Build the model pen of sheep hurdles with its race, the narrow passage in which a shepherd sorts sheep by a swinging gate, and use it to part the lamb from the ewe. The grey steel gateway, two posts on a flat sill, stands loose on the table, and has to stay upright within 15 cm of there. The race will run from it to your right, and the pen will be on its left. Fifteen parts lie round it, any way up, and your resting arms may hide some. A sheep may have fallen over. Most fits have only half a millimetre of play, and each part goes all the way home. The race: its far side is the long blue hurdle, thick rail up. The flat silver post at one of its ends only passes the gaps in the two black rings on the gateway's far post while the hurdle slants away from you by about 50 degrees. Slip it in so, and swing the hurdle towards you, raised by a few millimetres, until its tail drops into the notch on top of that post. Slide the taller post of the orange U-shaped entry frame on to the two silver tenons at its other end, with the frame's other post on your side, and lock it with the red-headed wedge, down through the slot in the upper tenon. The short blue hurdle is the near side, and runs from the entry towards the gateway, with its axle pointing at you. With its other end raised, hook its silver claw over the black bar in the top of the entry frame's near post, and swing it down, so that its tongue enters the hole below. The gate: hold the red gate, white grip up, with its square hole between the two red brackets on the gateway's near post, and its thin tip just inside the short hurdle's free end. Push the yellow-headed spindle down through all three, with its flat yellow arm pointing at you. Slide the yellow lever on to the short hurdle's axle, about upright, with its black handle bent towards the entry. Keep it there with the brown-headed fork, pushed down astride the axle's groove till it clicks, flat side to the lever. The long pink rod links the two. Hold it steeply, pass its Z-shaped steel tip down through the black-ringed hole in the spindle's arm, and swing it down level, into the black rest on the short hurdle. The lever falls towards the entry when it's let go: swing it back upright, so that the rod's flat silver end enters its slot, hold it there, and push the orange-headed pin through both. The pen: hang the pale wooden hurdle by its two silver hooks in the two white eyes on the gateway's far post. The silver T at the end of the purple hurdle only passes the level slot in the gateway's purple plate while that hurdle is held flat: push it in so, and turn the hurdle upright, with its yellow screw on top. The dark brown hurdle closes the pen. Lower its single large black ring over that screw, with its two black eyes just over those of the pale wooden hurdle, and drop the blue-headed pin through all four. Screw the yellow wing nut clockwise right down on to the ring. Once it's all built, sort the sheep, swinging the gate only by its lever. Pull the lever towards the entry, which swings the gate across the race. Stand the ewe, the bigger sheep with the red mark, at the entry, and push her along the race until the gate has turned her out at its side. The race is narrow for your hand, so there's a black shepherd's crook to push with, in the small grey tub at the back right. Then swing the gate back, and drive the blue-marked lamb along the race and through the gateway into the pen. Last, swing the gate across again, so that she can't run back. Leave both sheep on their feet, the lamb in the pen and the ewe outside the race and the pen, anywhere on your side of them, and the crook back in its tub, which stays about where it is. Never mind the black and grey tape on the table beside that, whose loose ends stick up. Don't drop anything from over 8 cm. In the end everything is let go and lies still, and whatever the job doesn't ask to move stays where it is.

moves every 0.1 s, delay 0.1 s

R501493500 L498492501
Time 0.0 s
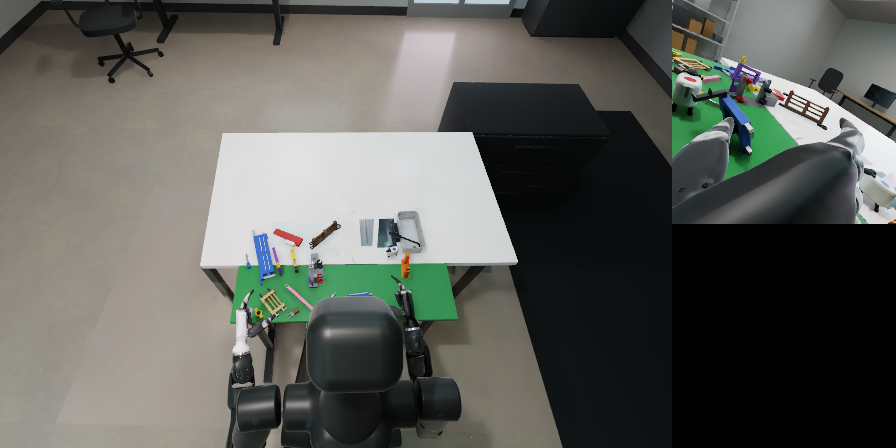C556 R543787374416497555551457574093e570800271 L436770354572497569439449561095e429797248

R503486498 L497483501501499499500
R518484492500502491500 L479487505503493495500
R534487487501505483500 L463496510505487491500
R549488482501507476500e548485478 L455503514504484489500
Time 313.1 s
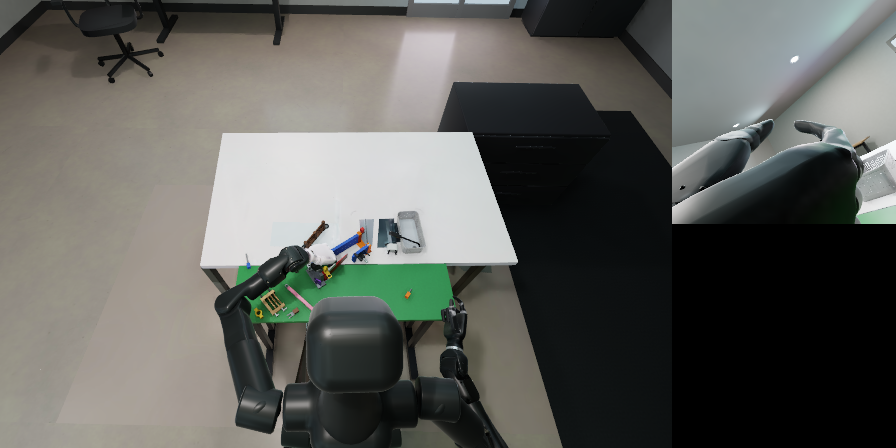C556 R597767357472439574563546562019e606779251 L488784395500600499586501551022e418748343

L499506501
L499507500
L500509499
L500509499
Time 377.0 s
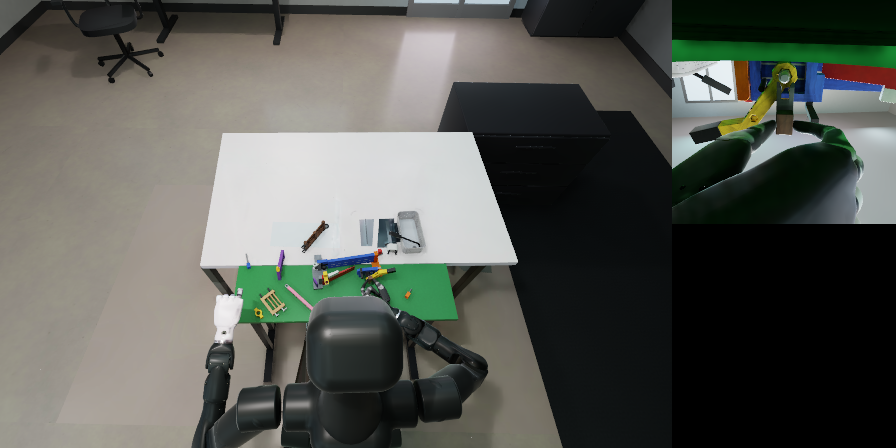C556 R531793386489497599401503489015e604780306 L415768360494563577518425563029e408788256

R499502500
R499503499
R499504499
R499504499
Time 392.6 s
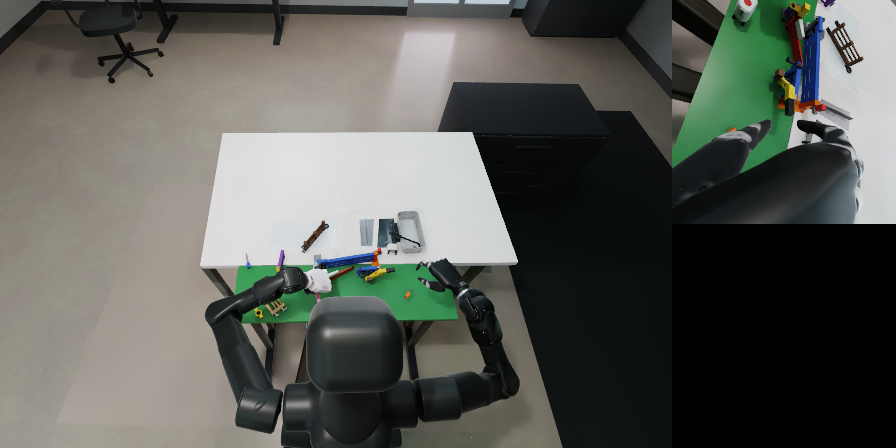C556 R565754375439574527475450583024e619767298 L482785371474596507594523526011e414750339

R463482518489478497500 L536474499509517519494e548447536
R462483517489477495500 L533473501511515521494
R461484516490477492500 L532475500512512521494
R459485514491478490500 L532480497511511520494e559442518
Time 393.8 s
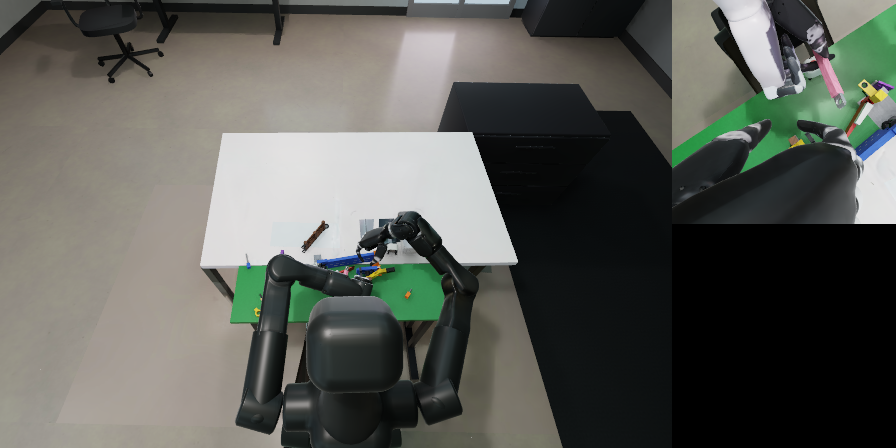C556 R523753384495588453415521549024e586725353 L504773369429556543566574513011e460710354

R453505495500493475500 L503496501
R455510491502496474500 L501499501e506483496
R465514487503497480500 Le508479494
R474517486503498486500 L501496503
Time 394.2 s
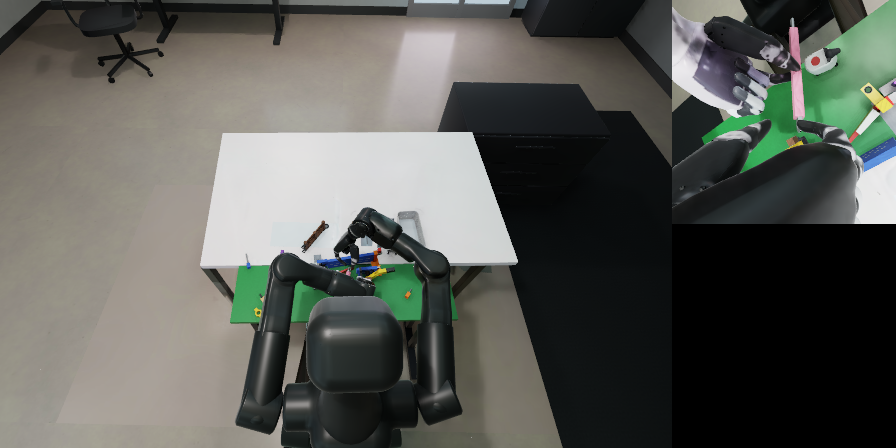C556 R507757382526584453423548543024e564710358 L505773369429556543566574512011e464705353

R490517489502499492500e485489499 L502497501
R502516491500500497500e500488498 Le509483494
R506507496 L501502499e509483494
R505500501 L500497502
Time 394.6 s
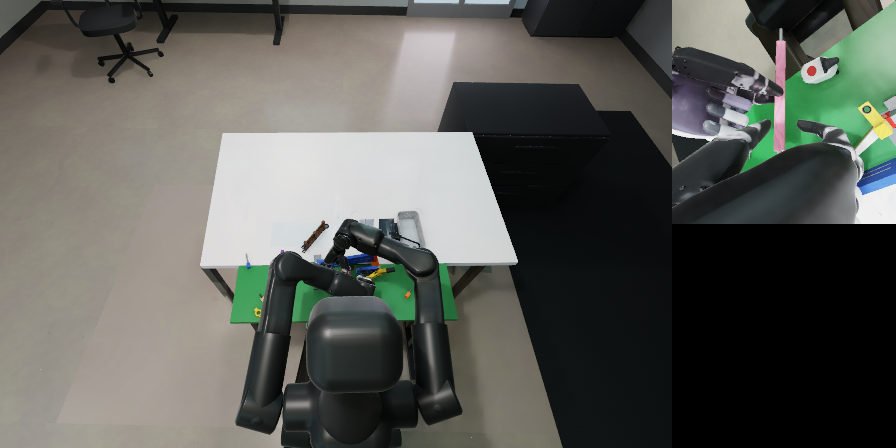C556 R503764377534582454427554542024e556707358 L505773369429556544566574513011e465701352

R501498501
hold
L499502499
hold
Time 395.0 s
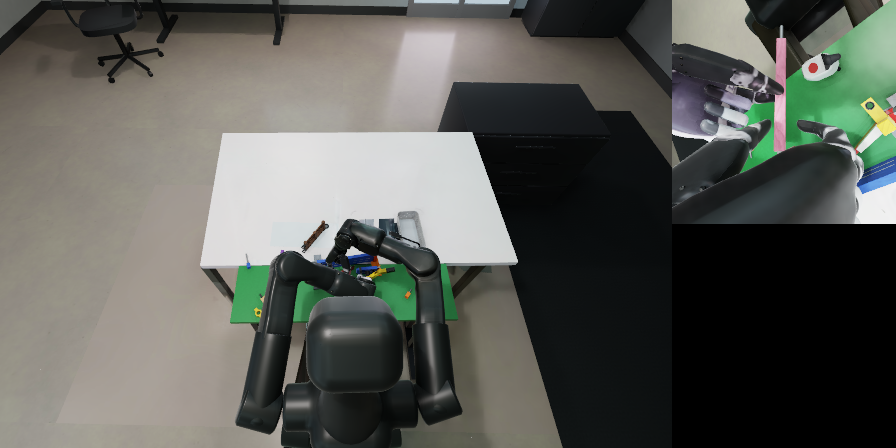C556 R504764378534582454428554543024e557706358 L505772369429555544566574513011e466698351

hold
hold
hold
hold
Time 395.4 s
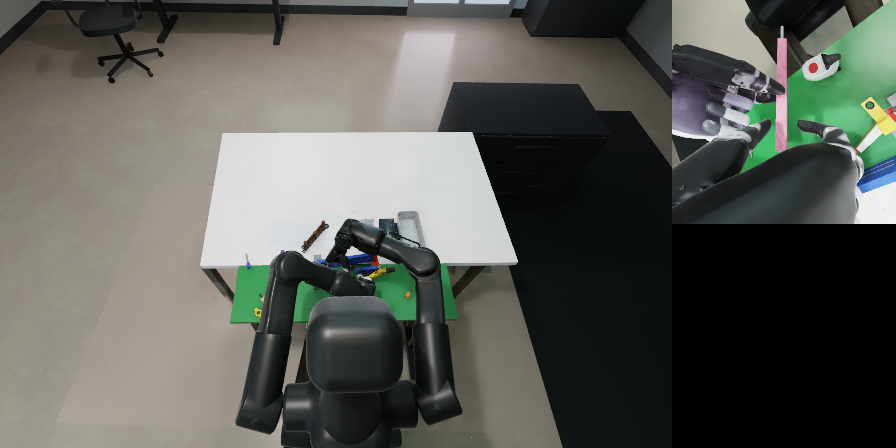C556 R504764378534582454428554543024e557706358 L505772369429555544566574513011e466698351

R502503499500500500496
R503505497
R503506497
R504506498e501489498
R504508497e500487498
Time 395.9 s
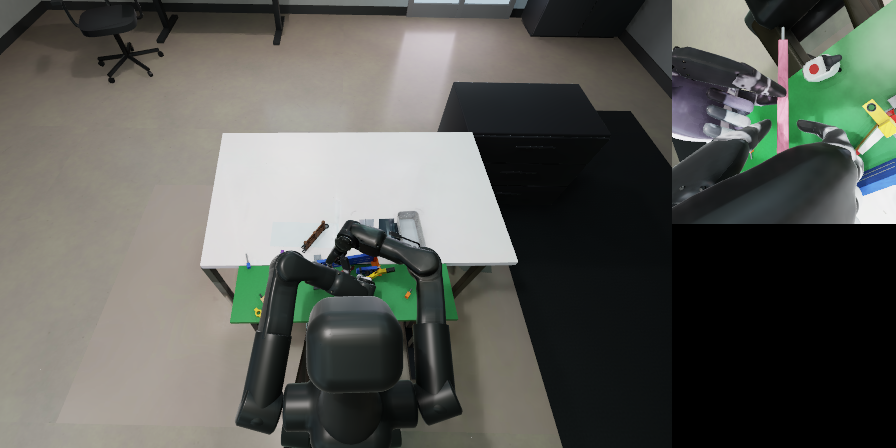C556 R504765376533582454428554543024e558706358 L505772369429555544566574513011e466698351

R506505499
R503502499
R503505497
R504505497e501493499
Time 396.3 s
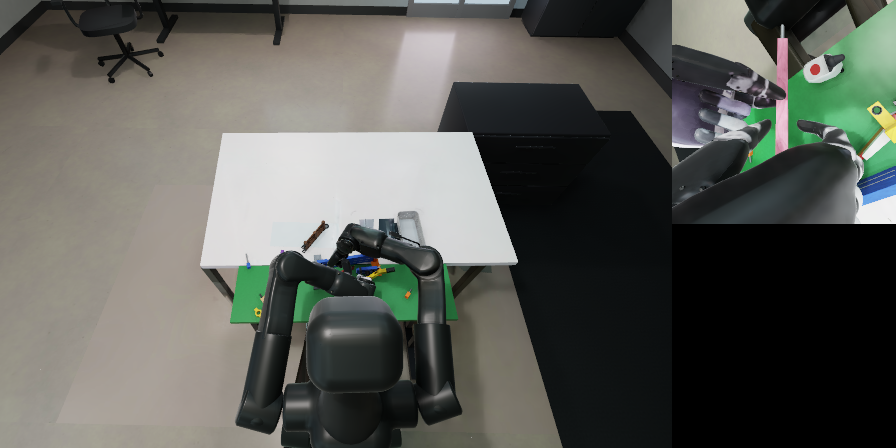C556 R505767375534582454428554543024e559703357 L505772369429555544566574513011e466698351

R504506497e500492498
R505505499
R503504498
R502503498499499500477
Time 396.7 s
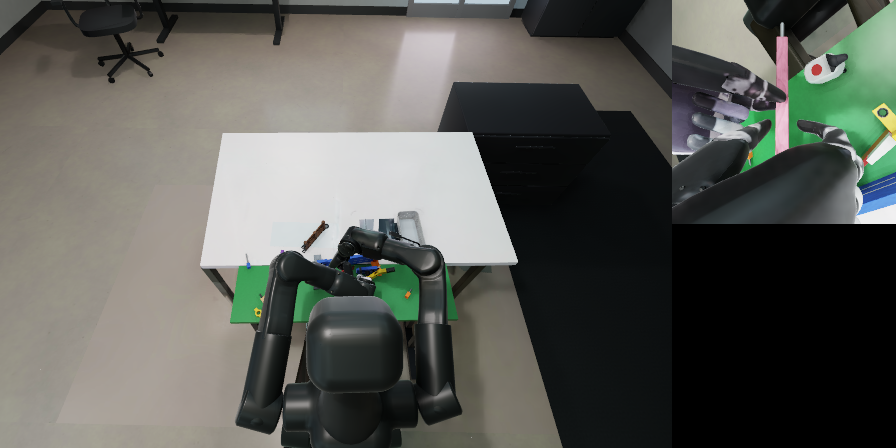C556 R506769374534582454428554544024e559702357 L505772369429555544566574513011e466698351

R501502499499499500477
R500501500500500500494
R500500501500500500494
R500500500500500500494
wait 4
L500500500500500500519
L500500500500500500519
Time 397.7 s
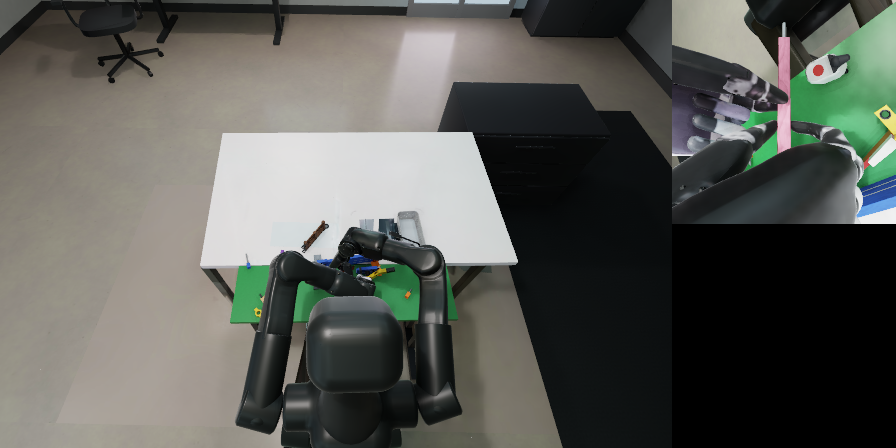C556 R507770374534582454428554543011e559701357 L505772369429555544566574514011e466698351

L500500500500500500511
hold
hold
hold
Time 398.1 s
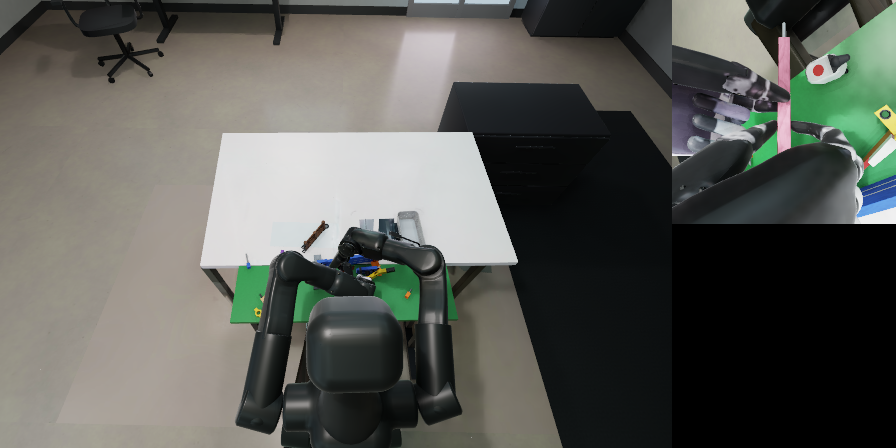C556 R507770374534582454428554543011e559701357 L505772369429555544566574514018e466698351

hold
L507494495
L515488491
L520484489e524477487
L521483489e526473483
L513486497503501501500
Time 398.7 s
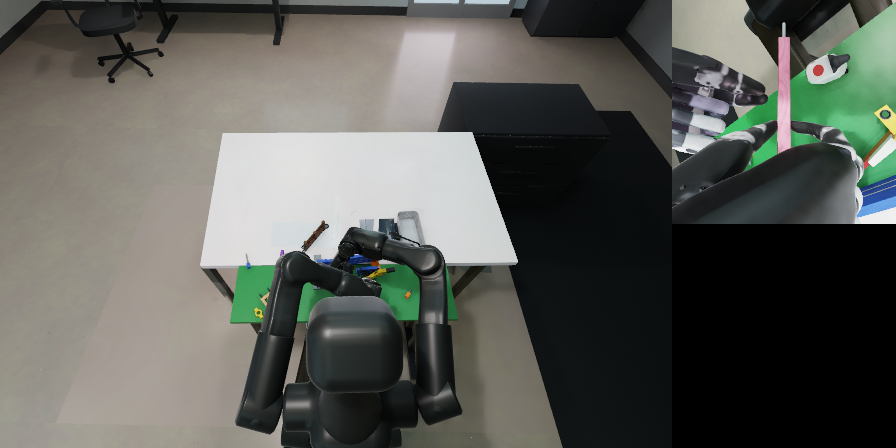C556 R507770374534582454428554543011e559701357 L509770365429557542566574512019e470695349

L506492501503501501500
L501498501
hold
hold
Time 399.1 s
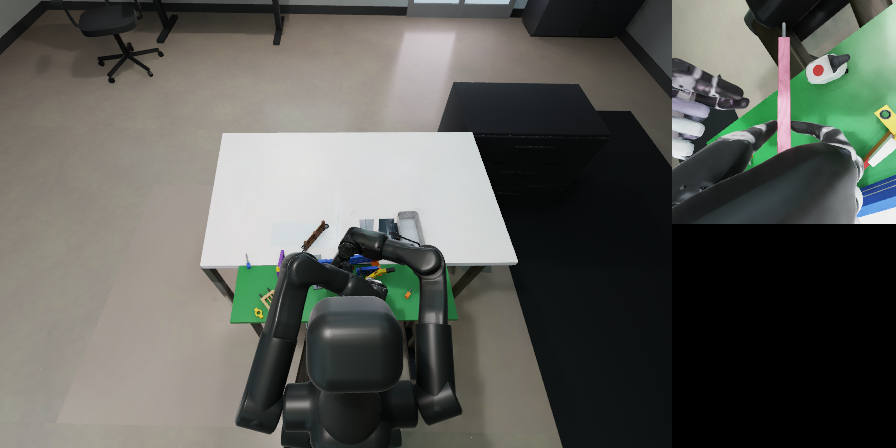C556 R507770374534582454428554543011e559701357 L513767364429555544566574513019e474690347

hold
L493493494495499495500
L486486487489499491500
L480480486486498487500
L477479489485496485500e442486502
L473481490483495482500e431494501
